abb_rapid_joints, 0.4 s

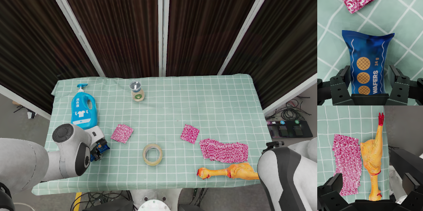R joints -23 -37 -7 -161 -5 125 17, 288 -410 238, 0 0 -100, -100 -5 0, 85. L joints 0 5 7 -167 -5 172 16, 331 301 25, 0 0 -100, -76 -66 0, 54. Camera 198 -37 890, 42 5 -90, 8 -100 -2
T_ROB_R: MoveAbsJ [-22.7,-36.6,-6.5,-161.1,-4.6,124.7,16.8], vmax, fine, tool0;
T_ROB_R: g_MoveTo 84.8;
T_ROB_L: MoveAbsJ [0.1,5.2,7.3,-166.7,-4.7,172.1,16.1], vmax, fine, tool0;
T_ROB_L: g_MoveTo 53.6;

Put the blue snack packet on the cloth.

T_ROB_R: g_MoveTo 85.0;
T_ROB_L: MoveAbsJ [0.6,7.7,6.6,-164.5,-5.0,172.2,17.2], vmax, fine, tool0;
T_ROB_L: g_MoveTo 53.7;
